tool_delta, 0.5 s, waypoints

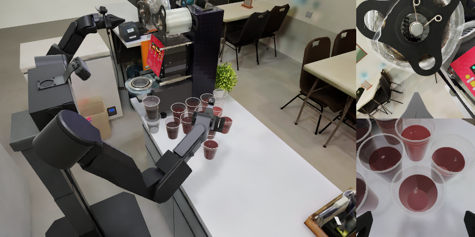R 149 736 808, 26 67 69, 94 -1 -35, 99. L -282 394 1202, 95 0 32, 25 61 -75, 0. Camera 882, 0 66 75, 100 0 0

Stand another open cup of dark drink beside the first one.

R501501566500500500501 L499499500500500500500
